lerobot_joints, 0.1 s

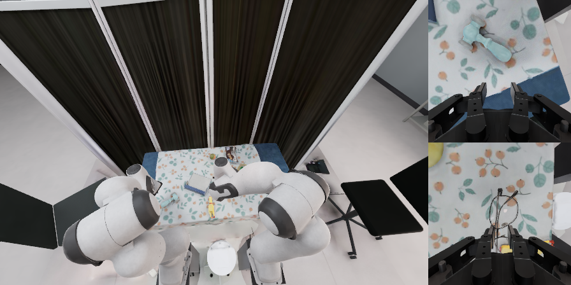R joints 13 -1 20 -154 -1 149 79, 338 -40 109, -4 -5 -100, -100 1 4, 22. L joints 16 -10 11 -164 5 153 91, 319 408 116, 0 0 -100, -92 40 0, 40. Camera -95 15 1133, 64 -1 -77, -3 -100 -2
{"right_j1.pos": 12.8, "right_j2.pos": -1.5, "right_j3.pos": 19.6, "right_j4.pos": -153.8, "right_j5.pos": -1.3, "right_j6.pos": 148.9, "right_j7.pos": 79.0, "right_grip.pos": 25, "left_j1.pos": 16.3, "left_j2.pos": -10.4, "left_j3.pos": 10.9, "left_j4.pos": -163.9, "left_j5.pos": 4.6, "left_j6.pos": 153.4, "left_j7.pos": 91.3, "left_grip.pos": 47}

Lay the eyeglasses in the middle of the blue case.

{"right_j1.pos": 14.3, "right_j2.pos": 7.6, "right_j3.pos": 19.8, "right_j4.pos": -143.7, "right_j5.pos": -8.6, "right_j6.pos": 144.3, "right_j7.pos": 91.6, "right_grip.pos": 0, "left_j1.pos": 16.3, "left_j2.pos": -10.4, "left_j3.pos": 10.9, "left_j4.pos": -163.9, "left_j5.pos": 4.6, "left_j6.pos": 153.4, "left_j7.pos": 91.3, "left_grip.pos": 47}
